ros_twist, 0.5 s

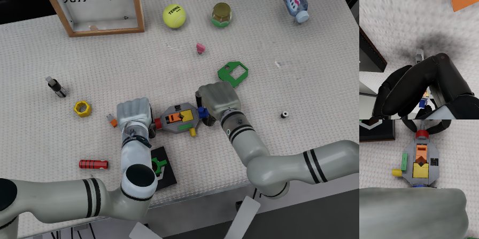R 408 -62 13, -4 49 -87, 100 8 0, 28, tips -16 97 109, -32 122 134, -29 87 77, -41 86 60, -60 81 54. L 402 76 13, -15 -50 -85, 99 -3 -15, 19, tips 15 96 109, 41 112 136, 36 84 80, 49 85 63, 64 81 53. Camera 154 62 770, 31 -8 -95, -22 -98 0

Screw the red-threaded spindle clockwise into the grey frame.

right_twist: {linear: {x: 0.000, y: 0.000, z: 0.000}, angular: {x: 0.00, y: 0.00, z: 0.00}}
right_gripper: {position: 0.000}
right_thumb: {thumb_x: 0.000, thumb_y: 0.000, thumb_z: 0.000}
right_index: {index_x: 0.000, index_y: 0.000, index_z: 0.000}
right_middle: {middle_x: 0.000, middle_y: 0.000, middle_z: 0.000}
right_ring: {ring_x: 0.000, ring_y: 0.000, ring_z: 0.000}
right_little: {little_x: 0.000, little_y: 0.000, little_z: 0.000}
left_twist: {linear: {x: -0.001, y: 0.000, z: -0.004}, angular: {x: 0.01, y: 0.39, z: 0.10}}
left_gripper: {position: 0.012}
left_thumb: {thumb_x: 0.000, thumb_y: 0.000, thumb_z: 0.000}
left_index: {index_x: 0.000, index_y: -0.002, index_z: -0.001}
left_middle: {middle_x: 0.000, middle_y: 0.000, middle_z: 0.000}
left_ring: {ring_x: 0.000, ring_y: 0.000, ring_z: 0.000}
left_little: {little_x: 0.000, little_y: 0.000, little_z: 0.000}
